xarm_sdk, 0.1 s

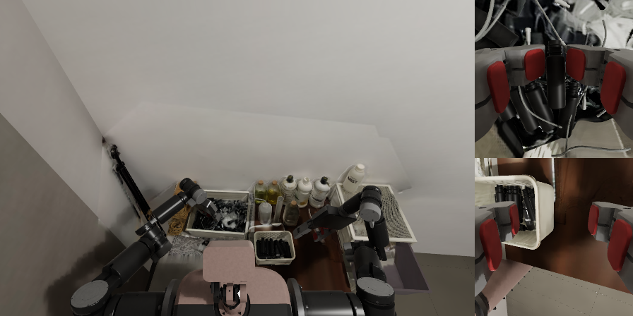R 355 -334 154, 4 37 -93, 0 -93 -37, 95. L 539 138 10, 14 -19 -97, -55 -83 8, 17. Camera -126 -27 1223, 69 2 -73, 0 -100 -2
right.set_servo_cartesian([355.2, -333.9, 153.7, -158.3, -2.1, -1.1])
right.set_gripper_position(761)
left.set_servo_cartesian([539.1, 137.6, 9.7, 175.1, -12.6, -32.3])
left.set_gripper_position(140)

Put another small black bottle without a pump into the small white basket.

right.set_servo_cartesian([353.3, -335.1, 152.1, -158.6, -1.8, -0.8])
right.set_gripper_position(760)
left.set_servo_cartesian([541.0, 135.3, 44.9, 175.3, -13.2, -32.0])
left.set_gripper_position(134)
